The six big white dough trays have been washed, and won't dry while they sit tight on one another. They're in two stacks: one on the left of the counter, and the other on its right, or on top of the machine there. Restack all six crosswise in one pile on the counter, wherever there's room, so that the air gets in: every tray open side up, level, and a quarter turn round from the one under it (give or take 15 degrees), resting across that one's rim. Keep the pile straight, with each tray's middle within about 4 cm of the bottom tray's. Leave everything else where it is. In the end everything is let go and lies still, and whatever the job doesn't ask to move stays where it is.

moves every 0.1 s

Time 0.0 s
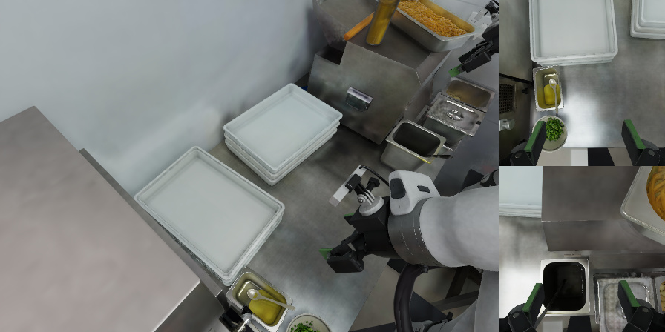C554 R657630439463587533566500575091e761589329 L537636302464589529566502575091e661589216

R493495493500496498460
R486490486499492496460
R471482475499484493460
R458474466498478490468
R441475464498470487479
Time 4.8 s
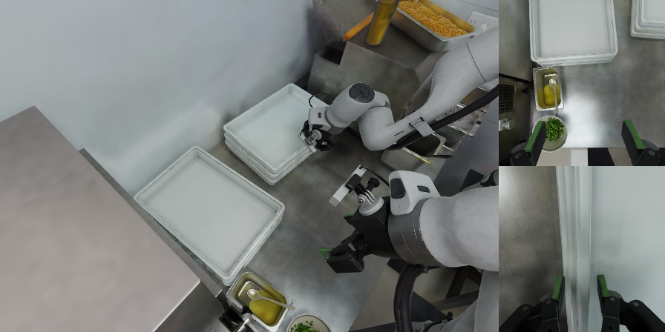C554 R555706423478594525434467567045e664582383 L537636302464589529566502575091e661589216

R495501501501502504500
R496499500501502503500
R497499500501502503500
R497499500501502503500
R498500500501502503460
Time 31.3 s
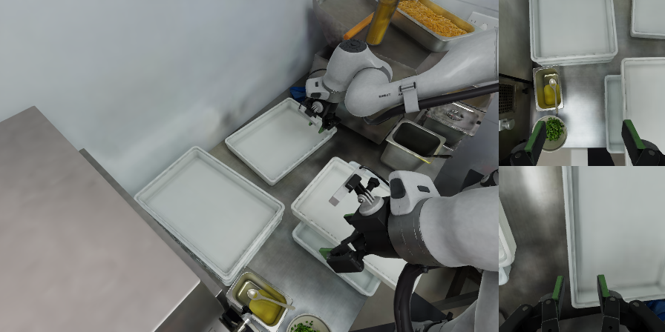C554 R559687428493599508432489572045e663582370 L537636302464589529566502575091e661589216

R502498498
R502498499
R502499499
R502499499
R502500499
R502500499
R503501499
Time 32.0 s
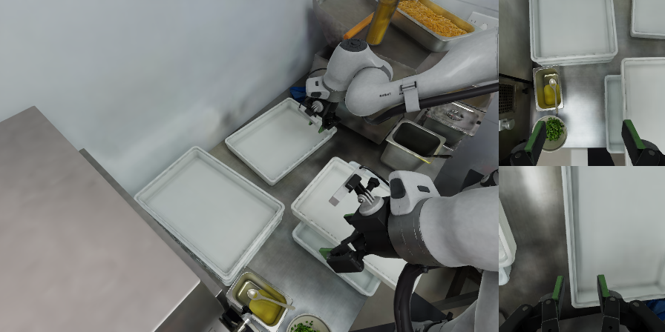C554 R559687428493599508432489572045e664581370 L537636302464589529566502575091e661589216

R503501499
R503501499
R502501499
hold
hold
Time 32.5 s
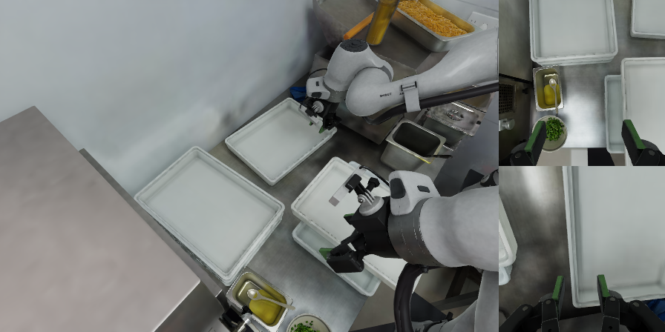C554 R560687428493599508432489573045e664581370 L537636302464589529566502575091e661589216

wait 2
R497512495503500504500
R494525490507500507500
R491546484512501511500
R490562480515501513500
R491574484514500512500
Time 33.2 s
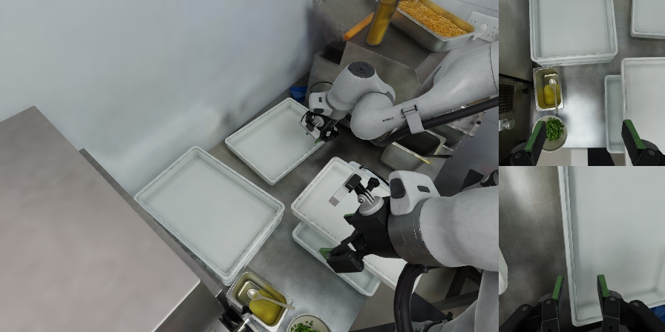C554 R557699422482597518434474571045e662582366 L537636302464589529566502575091e661589216

R493580491512500509500
R492574503508501505500
R490566513505502503500
R488549518503502502500
R486535519502502502500e476529512
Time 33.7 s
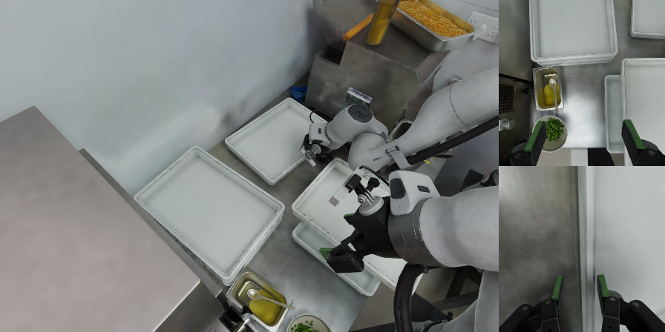C554 R557722420476594526436465568045e653592362 L537636302464589529566502575091e661589216

R487524515e482522511
R489518511
R489512510
R490509509
R490508509
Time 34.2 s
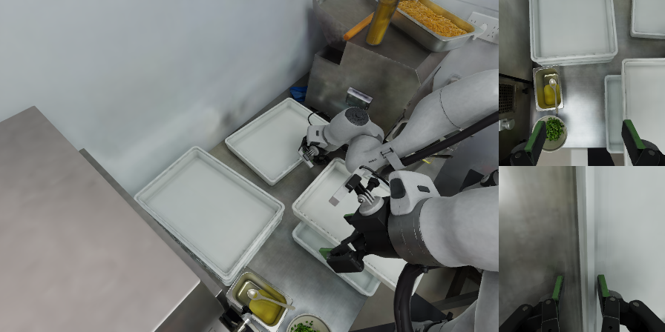C554 R556725421476594526436465569045e651595364 L537636302464589529566502575091e661589216

R491508510
R492508510501500500460
R492508510501500500460
R493507509501500500460
R495506507501500500469
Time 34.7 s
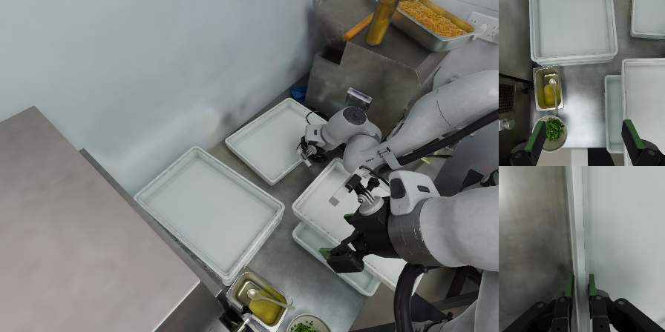C554 R554725423475593526437464569018e650596365 L537636302464589529566502575091e661589216

R498506502500500499479
R500506500500500499484
R501506500500500499484
R501506500500500499484
R501505500
R501504500
R501499500
R501495500
R501487500
R501480500
R501471500
R501463500
R502464500
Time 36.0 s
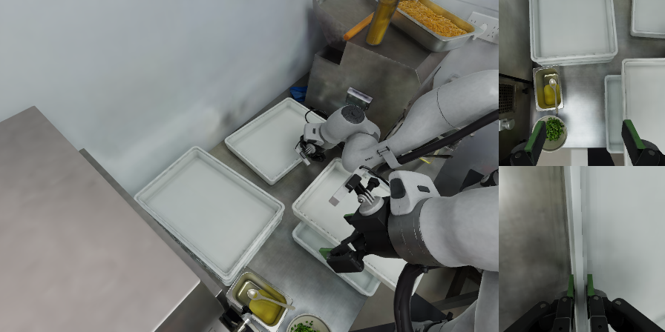C554 R553724423476593527436464568016e650596365 L537636302464589529566502575091e661589216

R502467499
R502472499
R502474500
R501474500
R501476499
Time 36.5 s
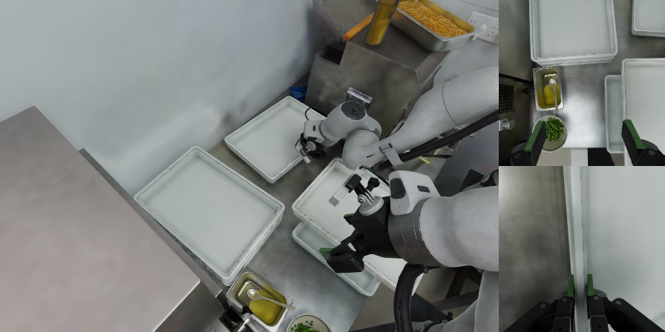C554 R553720424477594527436465568016e652594364 L537636302464589529566502575091e661589216

R502481498
R503489498
R504496499
R502501500
R500503501
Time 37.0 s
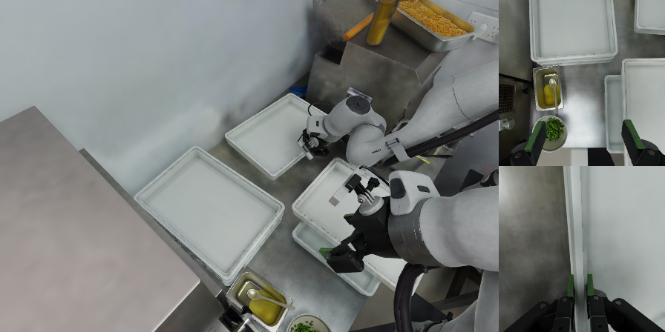C554 R554715423476594526437465569016e655590364 L537636302464589529566502575091e661589216

R498503501
R497502501
R496501501
R496501501
R497493499
R498484497
R503471487501498501490
R508460477500497500490
